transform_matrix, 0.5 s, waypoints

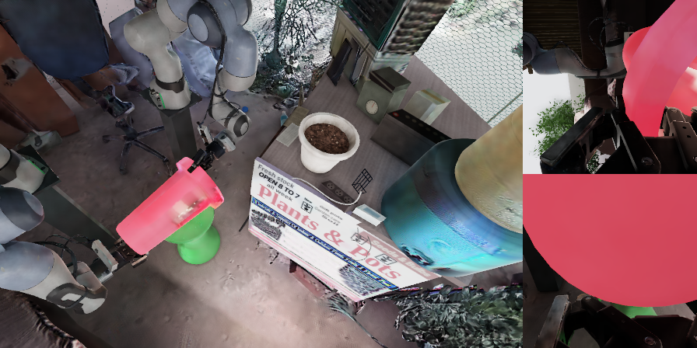R 331 -157 434, -1 97 -23, 100 1 -1, 88. L 338 136 676, 2 -98 -18, 1 18 -98, 36. Camera 868 -156 1540, -30 47 -83, 75 66 10
right matrix: 0.004 1.000 -0.009 0.331 0.227 0.008 0.974 -0.157 0.974 -0.006 -0.227 0.434; gripper: 0.088
left matrix: -1.000 0.013 0.021 0.338 -0.018 0.184 -0.983 0.136 -0.016 -0.983 -0.184 0.676; gripper: 0.036

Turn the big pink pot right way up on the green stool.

right matrix: 0.003 1.000 -0.008 0.337 0.254 0.007 0.967 -0.146 0.967 -0.004 -0.254 0.409
left matrix: -1.000 0.001 -0.002 0.335 0.002 0.241 -0.971 0.113 -0.001 -0.971 -0.241 0.680; gripper: 0.000
